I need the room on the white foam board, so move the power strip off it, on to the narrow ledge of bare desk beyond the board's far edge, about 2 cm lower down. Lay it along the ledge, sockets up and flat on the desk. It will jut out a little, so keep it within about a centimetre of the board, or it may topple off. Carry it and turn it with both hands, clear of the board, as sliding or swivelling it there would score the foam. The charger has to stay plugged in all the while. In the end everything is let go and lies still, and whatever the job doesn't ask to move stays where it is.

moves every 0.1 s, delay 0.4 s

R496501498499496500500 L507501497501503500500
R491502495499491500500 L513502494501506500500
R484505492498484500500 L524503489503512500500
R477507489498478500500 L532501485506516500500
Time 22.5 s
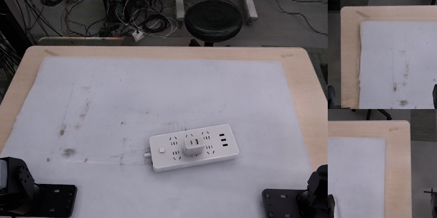C559 R587564341501588547600499500098 L413565345503589546600498497098

R471510486498473501500 L537502483507518499500
R468510485499471501500 L539504483507519498500
R467510484501470502500 L539507483506519497500
R467511484501470502500 L539509483506520497500
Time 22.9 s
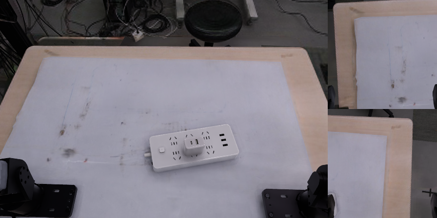C559 R585566339497590543600499509098 L419569342507589545599498489098

R466513484501469503500 L540510483506520497500
R466514484501469503500 L540511482505520497500
R466515483502469504500 L540513481505519497500
R467515483502470504500 L539514482504519496500
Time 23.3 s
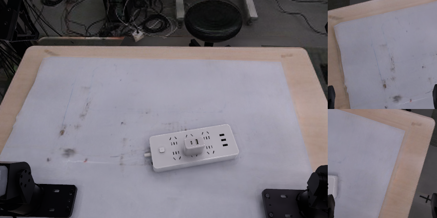C559 R578570336488591539595499532098 L430572337515587547596498472098

R467515483503470505500 L538514481504518496500
R467515484504470505500 L538514482504517496500
R475509489504478505500 L526509487502511496500
R475509489504478505500 L524510487502510496500
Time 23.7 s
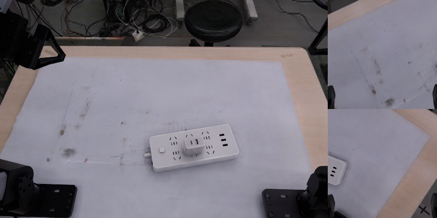C559 R569576330475592530580503559098 L444578330529584546586499449098

R473512488505477506500 L529512486503512496500
R476510489504481505500 L524509487502511497500
R476511488504480506500 L523510487502510497500
R474513487504478507500 L528512487503512496500
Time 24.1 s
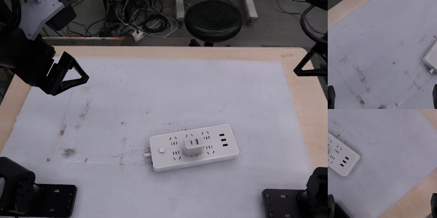C559 R563582326466591524565504576098 L455583326538582543576499435098

R477511488503481506500 L523511488502510497500
R476511488504480507500 L523512487502510497500
R474513487504479507500 L527513487502512496500
R477511487503482507500 L522512488502510497500
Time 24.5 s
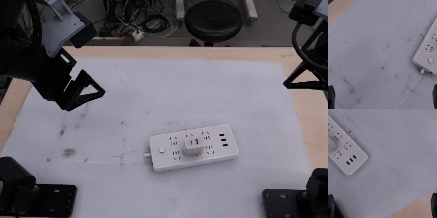C559 R557587323459590517549505587098 L464588321547580538565498424098

R476512486504481507500 L524514486501511497500
R474515486504479508500 L529516485501514496500
R477513486503482508500 L524514486501512497500
R476513486503481509500 L525517484500513498500
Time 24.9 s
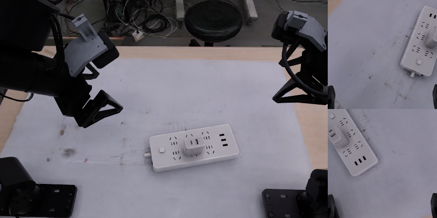C559 R551593320454588510532506595098 L472593317553578533555499416098

R474516486503480509500 L530517483501515496500
R477514485502482508500 L526516484500514497500
R477516485502482509500 L525518482500515498500
R475518485502481510500 L529517482501516497500
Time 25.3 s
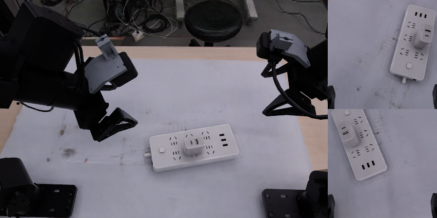C559 R546598317449586505516504599098 L480598313559576528544499410098

R479514486500484508500 L522513484500514498500
R483516487500487507500 L516517486499511499500
R486517490501490507500 L515516489500510497500
R487519489499490506500 L513519488500509498500
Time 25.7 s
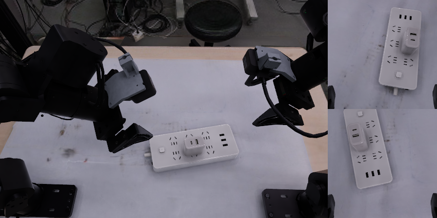C559 R541603315445583499500501600098 L488604310564574522533499406098

R489515490498492506500 L509517489500508499500
R491512492499494505500 L507512492500506499500
R492511492499496505500 L505510494500505498500
R493510493499497504500 L503509494500504498500
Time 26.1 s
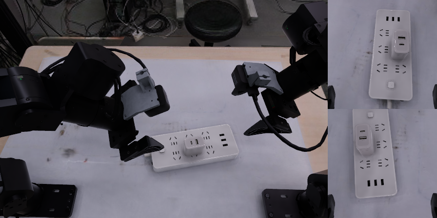C559 R537611312442581493487499599098 L494611307567573515523499403098

R494509493498497504500 L503509494499504499500
R494508493498497504500 L503507495500504499500
R494508493498497504500 L504507495500504499500
R494508494498498504500 L503507495500503499500
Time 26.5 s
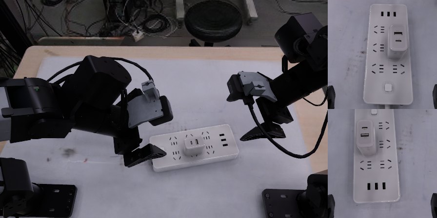C559 R536615312441581492484498599098 L495616306567573514521499402098

R494506494498498503500 L503505495500503499500
R495503493498498503500 L503502496500503499500
R495500494498498503500 L503499497500503498500
R495500494499498503500 L503498497500503498500
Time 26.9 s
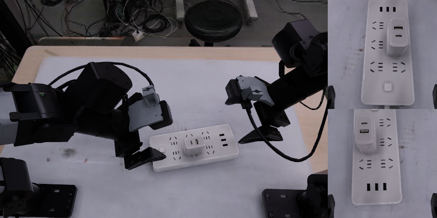C559 R536618312441580492484499599098 L495619306567573514521499402098

R495500494499498503500 L503498497500503498500
R495500494499498503500 L503498497500503498500
R495499496499498503500 L502498497
R496498498499499503500 L501499498
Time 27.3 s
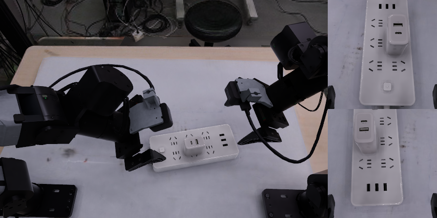C559 R536618312441580491484499599098 L495620305567573513520499402098

R498499499
hold
hold
hold
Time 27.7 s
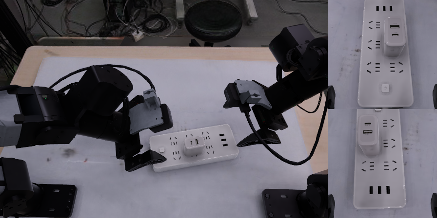C559 R535619310440579490483500598098 L496619305568572512518499402098

hold
R500515496 L502512498
R498526493 L503522497
R499530489 L501531495
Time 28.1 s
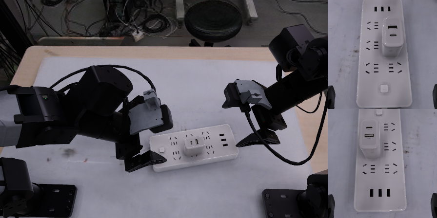C559 R534618310439578489482500598098 L496619304569572511517499402098

R499520491497500498500 L498525495498499504500
R500517495497501498500 L498520498499498503500
R500516499 L499517501
R501517498498502499500 L498519501499497502500
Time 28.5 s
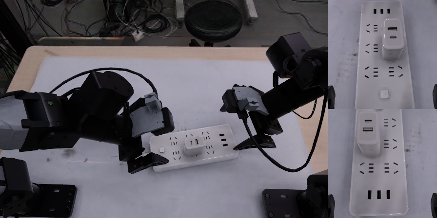C559 R534625309438578490480497598098 L497624304570570511516500401098

R501513498498502499500 L497517500499497503500
R501510499498502498500 L498513501499497502500
R501509500498502498500 L499511502499497502500
R501509500498502499500 L498512502499498502500
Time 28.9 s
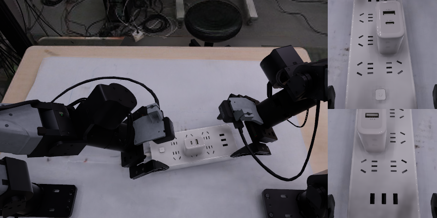C559 R534630308438578489480497598098 L497629303570570511515500401098

R501510500498502498500 L498512502
R501509500498502498500 L498512503
R501507500498502499500 L498510502
R501505500498502499500 L498506501
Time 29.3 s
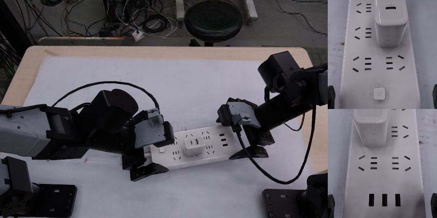C559 R534634308438578489480497598098 L497633303569571510516499401098

R501502500 L498504501
L499502501
L499502501
L499502501
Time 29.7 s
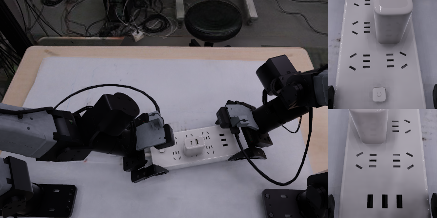C559 R534636308438578489480498598098 L497636303569572510516499401098

L499502502
L499502502
hold
hold
hold
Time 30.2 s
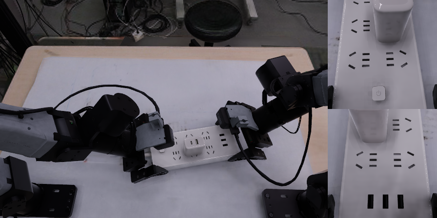C559 R534636308438578489480498598098 L497636303569572510516499401098

hold
R501500501500500499476 L500500501500499500475
R501500501500500499476 L500499501500499500475
R500500501501500499487 L500499500500500500487
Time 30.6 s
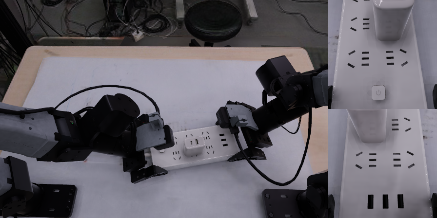C559 R534636308438578489482499598098 L497636303568572510516499401098

R500500501501500499487 L500499500500500500487
R500500501501500499487 L500499500500500500487
R499491507504500500490 L506486503502500496490
R496483513507500501490 L511474506503499493490
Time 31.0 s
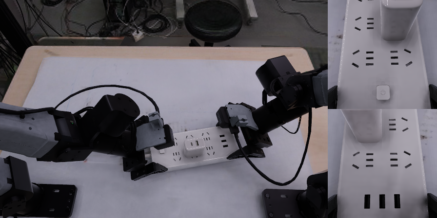C559 R534636308438578489482499598087 L497636303568572511516499401087

R496475515508500502490 L512465507504500493490
R496471516508500502490 L512459508504500493490
R497468520507501502490 L512456515504500493490
R497466525507501502490 L512454521504501493490
R497472534506502502490 L509462534504502494490
R498478540504503502490 L507470543503503496490
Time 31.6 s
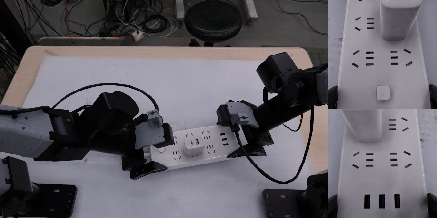C559 R533632308439578489481499598087 L496633303569572511517499401087

R498486533503502502490 L507477536502503496490
R499491533501502502490 L506483536500503497490
R499494536501503502490 L505487540500504497490
R499496541501503502490 L504489545500504497490
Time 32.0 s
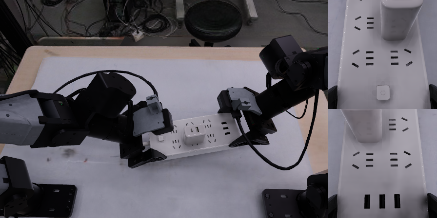C559 R533625315439579491483498599087 L496626311569572511515501401088

R499496542501503502490 L503491547501504497490
R499496544502503502490 L502492549501504498490
R499496543502503502490 L502492547501504498490
R499495543503503502490 L502491547501504497490
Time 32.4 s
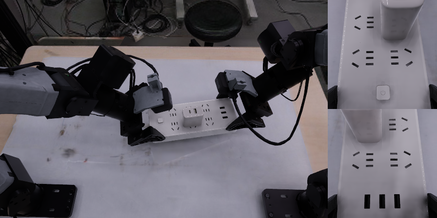C559 R533625325440579491486501599087 L496626322568573507512498401088

R499494544503503502490 L502490547501504497490
R499493545503503502490 L502489549501504497490
R499492546504503502490 L503488550502504496490
R499492546504503502490 L503488550502504496490
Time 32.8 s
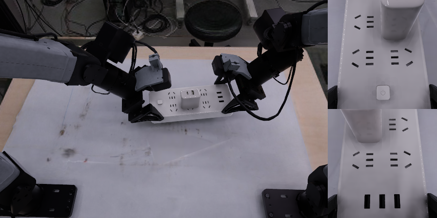C559 R532626336439579492490502599087 L495627334567574504509497400088

R498492546504503502490 L502489550502504496490
R498493546504503502490 L503489550502504496490
R498493546504503502490 L503489550502504496490
R498493546504503502490 L503489549501504496490
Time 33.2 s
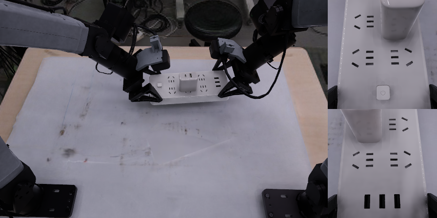C559 R532626349439579494494503600087 L495627348567574500505497400088

R498493546504502502490 L503488549502503495490
R498493546504502501490 L503488550502503495490
R498493546504502502490 L502488549502502495490
R498494548504501502490 L503490550502502495490
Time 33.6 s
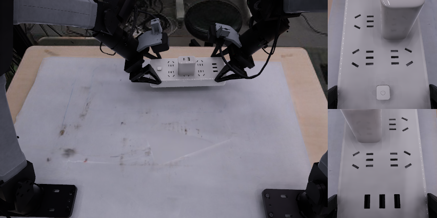C559 R532627364439579497499503600087 L494627365567574497500496400087

R498495549504501502490 L502491550502501495490
R498496540504500502490 L503491540502500495490
R498500537504499502490 L503496536501500495490
R498503537503499502490 L503499535501500495490
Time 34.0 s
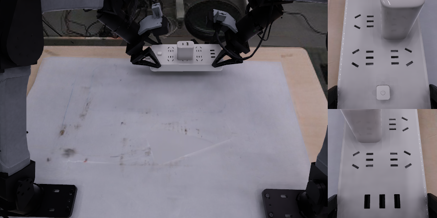C559 R532627378439579499502503600087 L494627380567574495497496400087

R498512533504499502490 L503507532501500496490
R498518524504499503490 L503513523501500496490
R499511513503499503490 L504506512501500496490
R498509510503499503490 L502504508501499496490
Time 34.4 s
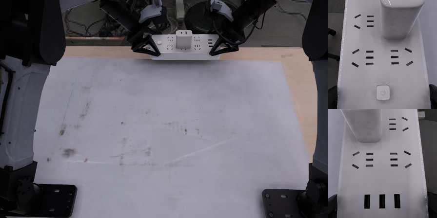C559 R531628390440580499502503600087 L494629392567574495496496400087

R498506510505499503490 L502501508502499496490
R498508508504499503490 L502504506501499496490
R498510503502499503490 L502506502499499496490
R498513500 L502509498497500496490
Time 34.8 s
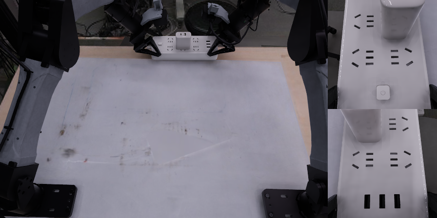C559 R531635393440580499503504600087 L494636396567574494496495400087

R498513499499499503490 L502509498497500496490
R498513499 L502508497497500496490
R498513499 L502508497497500496490
R498513499 L502508497497500496490
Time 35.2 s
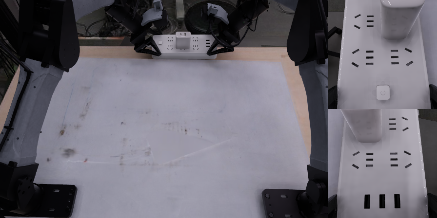C559 R531637395440580502503499600087 L494638398567574497496500400087

R498510499 L502506498497500496490
R498507499 L502503498497500496490
R498507499 L502502498497500496490
R498507499 L502502498497500496490
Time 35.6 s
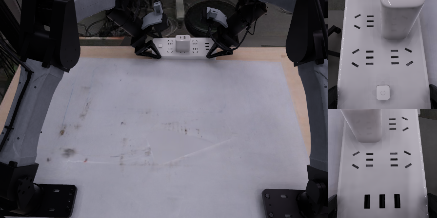C559 R531640395440580501502500600087 L494641398567574497496499400087

R498507499 L502502498497500496490
R498507499 L502502498497500496490
R498506499 L502502498497500496490
R498505499 L502502497498500496490
R498504499 L502502497
R498503498 L502502497
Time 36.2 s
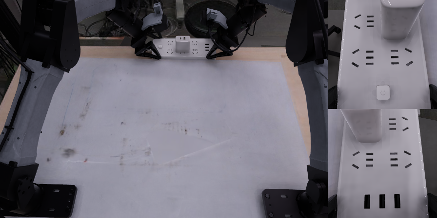C559 R531640395440580502502500600087 L494641398567574497496499400087

R498502498 L502502497
R498502498 L502502497
R499502498 L501502498
R499502498 L500502498
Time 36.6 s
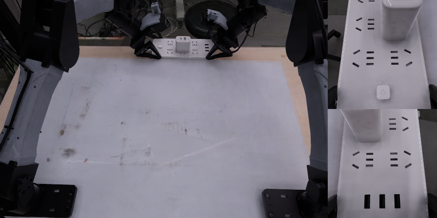C559 R531641396438579502502500600087 L494641398571571496497498400087

R499502498 L499502499
R499502498 L499502499
R499502498 L499502499
R499502499 L499502499
R499502498 L499502499
R499502499 L499502499
R499502498 L499502499
R499502499 L499502499
R499501499500500500514 L500501500500500501514
R500500500500500500512 L500500500500500500511
R500495501501500500509 L500495502501500500509
R502491504 L501490504504502499500
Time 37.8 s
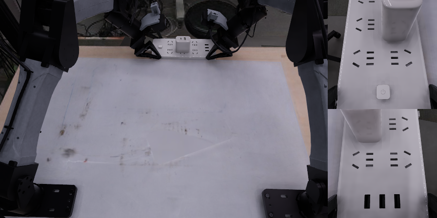C559 R531641396438578502502500600087 L494641398571570496497498400087

R503479506505500498500 L502476507508502498500
R502466509508501498500 L503462509511502497500
R502451510512501499500 L503447508513502497500
R503436508514501499500 L503430510516503496500
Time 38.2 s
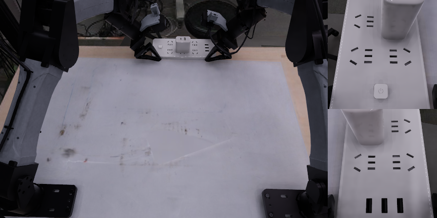C559 R530642395436577501502501600097 L494642398571570495499495400097

R504425502514501499500 L502420504517503495500
R505419496514501499500 L500418496516503495500
R506432493511501499500 L498434492512503496500
R506449493509501498500 L499451495510503497500
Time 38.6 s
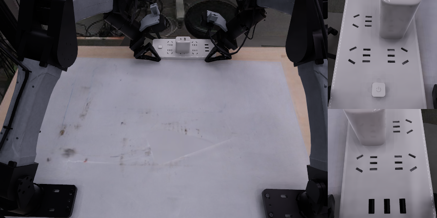C559 R530640394436577501502500600097 L493639397571570496499496400097

R505463494506501498500 L500466496508503498500
R505468495505501498500 L500472496507503498500
R505465497506501498500 L500468496508503498500
R505461497508501498500 L500463497509503497500
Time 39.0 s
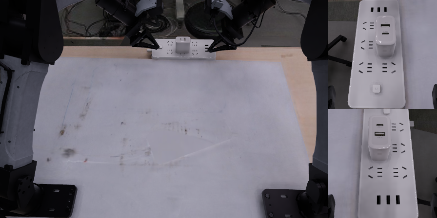C559 R531626392435576506502494600097 L493623395572569501499502400097

R505459497508501498500 L500460498510503497500
R505461500508501498500 L501463501510503497500
R505465503508501498500 L502467503510503497500
R505468504508501498500 L502469504510503497500
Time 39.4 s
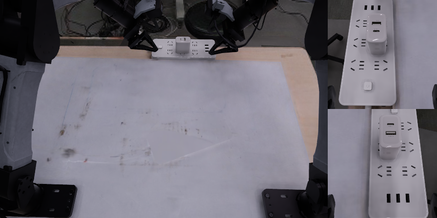C559 R531627388436577503502497600097 L492625392571570498499499400097

R505468504508501498500 L502470504509503497500
R505468504508501498500 L502468505510503497500
R505468504508501498500 L503468505510503497500
R504470504508501498500 L502471505509503497500
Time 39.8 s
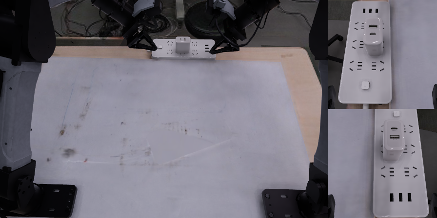C559 R531625387436576504502496600097 L491623391572570498499499400097

R504479504506501499500 L502479504507502498500
R503490502503501499500 L502488504505502498500
R503499501 L502494503503501499500
R502502501 L502496503
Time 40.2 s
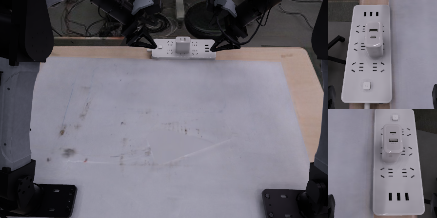C559 R531620388436576507502492600097 L491618391572569501498503400097

R502501501 L501497502
L501498502
hold
hold
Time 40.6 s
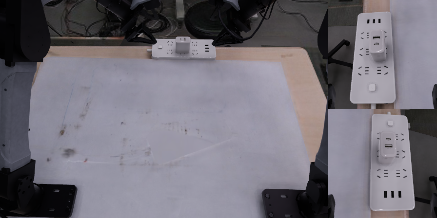C559 R532617388437577509502489599097 L492616392573568502497507400097

hold
hold
hold
hold
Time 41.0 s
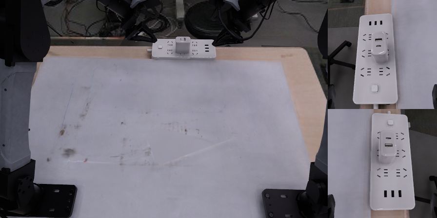C559 R532617388437577509502489599097 L492615392573568503497508400097

hold
hold
hold
hold
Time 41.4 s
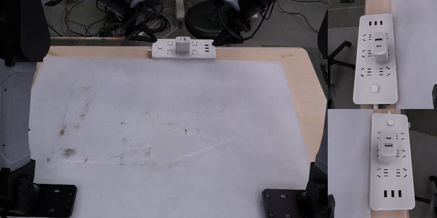C559 R532617388437577509502489599097 L492615392573568503497508400097

hold
hold
hold
hold
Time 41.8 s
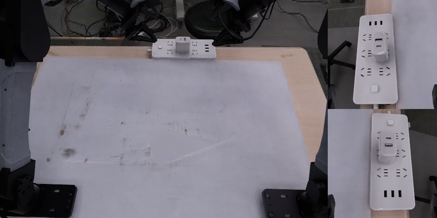C559 R532617388437577509502489599097 L492615392573568503497508400097

hold
hold
hold
hold
